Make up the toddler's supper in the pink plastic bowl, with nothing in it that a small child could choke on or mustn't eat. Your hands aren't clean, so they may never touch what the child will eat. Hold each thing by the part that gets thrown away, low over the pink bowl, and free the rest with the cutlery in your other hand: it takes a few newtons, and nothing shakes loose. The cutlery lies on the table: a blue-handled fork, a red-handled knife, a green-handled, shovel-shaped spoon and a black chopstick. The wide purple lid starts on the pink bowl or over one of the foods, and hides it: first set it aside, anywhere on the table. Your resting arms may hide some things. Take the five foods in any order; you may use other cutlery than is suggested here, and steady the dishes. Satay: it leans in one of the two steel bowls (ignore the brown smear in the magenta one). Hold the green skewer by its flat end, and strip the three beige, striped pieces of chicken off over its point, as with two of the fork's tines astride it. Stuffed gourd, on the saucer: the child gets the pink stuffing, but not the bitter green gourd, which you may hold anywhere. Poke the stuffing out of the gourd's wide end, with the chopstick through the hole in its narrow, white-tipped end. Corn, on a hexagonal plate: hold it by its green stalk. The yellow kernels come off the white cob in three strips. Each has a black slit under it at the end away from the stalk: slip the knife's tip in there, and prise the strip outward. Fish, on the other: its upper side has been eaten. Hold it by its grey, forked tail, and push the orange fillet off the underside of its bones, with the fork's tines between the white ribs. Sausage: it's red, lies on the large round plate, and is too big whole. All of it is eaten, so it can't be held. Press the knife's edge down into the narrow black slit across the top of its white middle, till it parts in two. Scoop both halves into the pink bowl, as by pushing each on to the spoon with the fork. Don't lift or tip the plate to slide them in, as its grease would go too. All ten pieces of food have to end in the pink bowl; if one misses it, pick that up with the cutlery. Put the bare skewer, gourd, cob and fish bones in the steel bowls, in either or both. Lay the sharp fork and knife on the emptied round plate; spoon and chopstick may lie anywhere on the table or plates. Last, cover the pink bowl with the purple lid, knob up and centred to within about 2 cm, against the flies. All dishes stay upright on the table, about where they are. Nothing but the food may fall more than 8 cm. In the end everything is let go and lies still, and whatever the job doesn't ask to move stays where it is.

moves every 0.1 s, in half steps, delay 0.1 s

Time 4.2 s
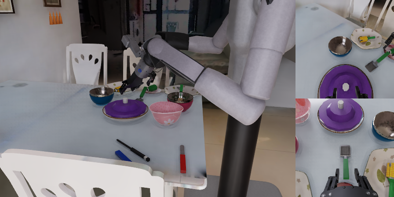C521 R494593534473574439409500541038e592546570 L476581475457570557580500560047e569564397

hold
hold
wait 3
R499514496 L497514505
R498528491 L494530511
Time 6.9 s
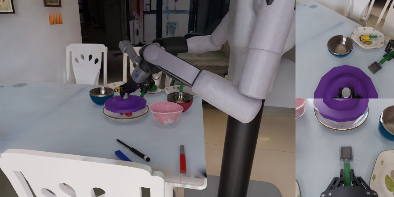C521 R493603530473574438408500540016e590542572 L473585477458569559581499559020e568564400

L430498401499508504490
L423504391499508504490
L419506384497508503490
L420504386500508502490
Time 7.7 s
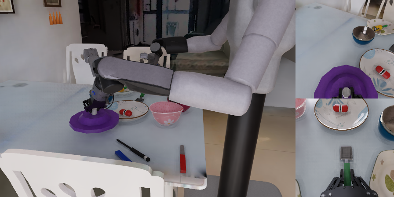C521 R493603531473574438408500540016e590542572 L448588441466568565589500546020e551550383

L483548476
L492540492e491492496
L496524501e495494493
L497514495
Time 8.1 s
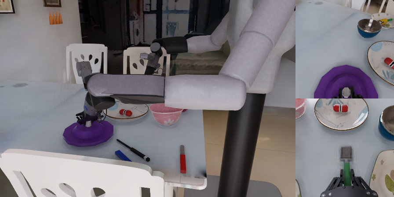C521 R493603531473574438408500540016e590542572 L444598434467568566589500545020e547548383

L495502497500500502520
L496500499500500502520
L497498497500500502517
L498496500
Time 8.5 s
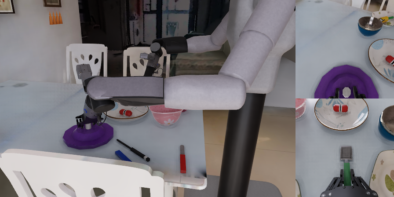C521 R493603531473574438408500540016e590542572 L443599434467568565589501545037e547547382

L498480500
L498464500e499486477
L498454498e497482475
L497456495
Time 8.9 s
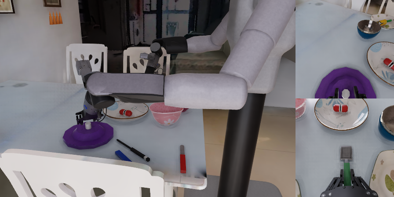C521 R493603531473574438408500540016e590542572 L444595434467568566589500545039e547546381

L496472499
L496488499
L498496500
hold
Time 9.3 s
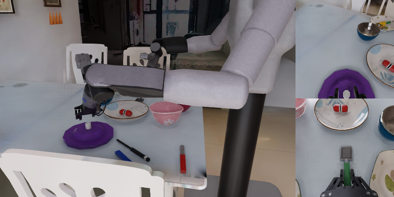C521 R493603531473574438408500540016e590542572 L443590434467568565589501545039e547545378

L498496500
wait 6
L514500493
L526502485500504500500
L558508468500508498500
L582506454502512500500
L601512442500514500500
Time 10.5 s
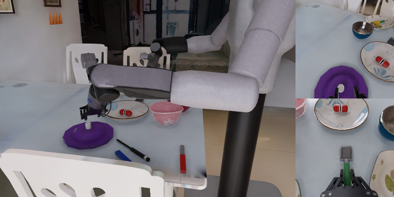C521 R493603530473574438408500540016e590542572 L451590430469567567591501541039e552544373

L612514436500516498500e583468418
L616514435500516498500e584454416
L616518429496516499500
L619516434498516500500
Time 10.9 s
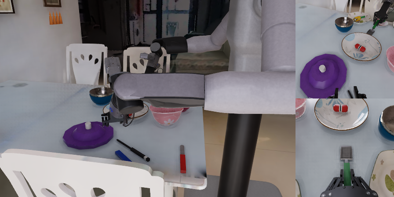C521 R493603530473574438408500540016e590542572 L473591419477566572596500530039e568539358

L618516436500516498500
L618516436500518498500e565422447
L619516434498516498500e558412451
L620520430497516497500
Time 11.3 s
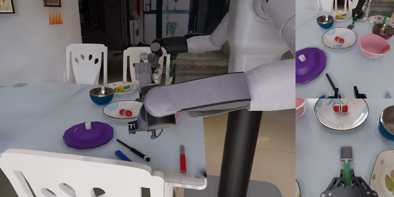C521 R493603530473574438408500540016e590542572 L496592407486564575598501517039e583527348

L620518436499516496500
L609522442501514496500e550456488
L597528448500512498500e537462492
L571530458498508498500
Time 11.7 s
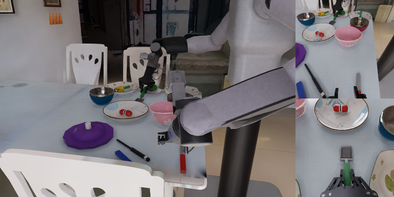C521 R493603530473574438408500540016e590542572 L518595395496564577600501505039e593517344

L545522473498504498500
L517510487e497482495
L505504495e491482494
L503502497
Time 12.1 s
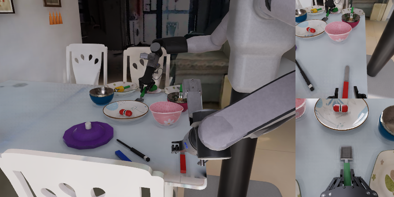C521 R493603530473574438408500540016e590542572 L525598391498564577600500502039e596514343

L503502497
hold
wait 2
L498512502500504502500
L495526505500506502500
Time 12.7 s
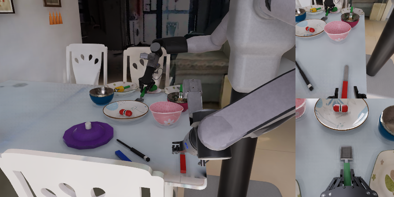C521 R493603530473574438408500540016e590542572 L526598391499564577600499502039e595513343

L495536511e448486493
L497540516500504500500e450490495
L504532509
L498518508
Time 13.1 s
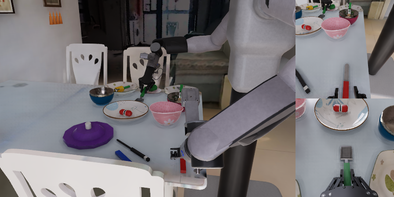C521 R493603530473574438408500540016e590542572 L526605393501564577600500498039e587512342

L495506505
L499504504e488490497
L500504502500500500461e486488497
L502504498498500500461
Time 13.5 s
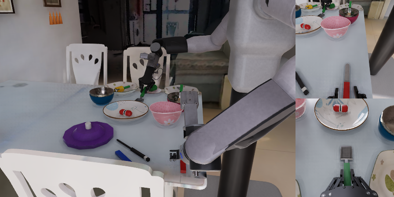C521 R493603530473574438408500540016e590542572 L525607394501564577600501498039e586512342

L498502500500500500474
L500500500500500500486
L500500500500500500486
L502502500500500500486
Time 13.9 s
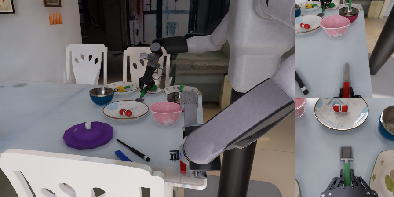C521 R493603530473574438408500540016e590542572 L525607394501564576600500498015e585511342

L500500500
hold
R500486500 L500486500
R500470500 L500472500
R498448483502502500490 L492462510500502502490
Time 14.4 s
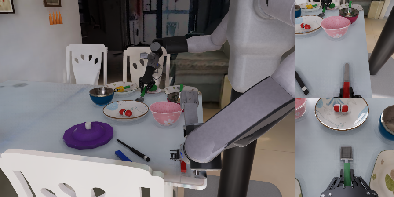C521 R494602530474574438408501540016e590542573 L525605394501564577600500499015e584510342

R495434468504502501490 L483458521501504504490
R494438445506500501490e488476516 L456462550504510511490
R492450433506502499490e481478510 L438470566505514515490
R497474456 L455480545501512513490
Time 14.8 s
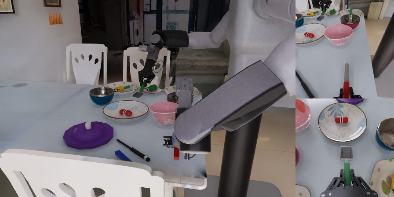C521 R493591523473577441409501542016e590539575 L519598400501563577600505494015e581506341

R496488442506500499490 L441474557505510515490
R496496415509504496490 L423470579506514520490
R497494393507500497490 L403458599510516529490
R496498405506500499490 L401456599507520532490
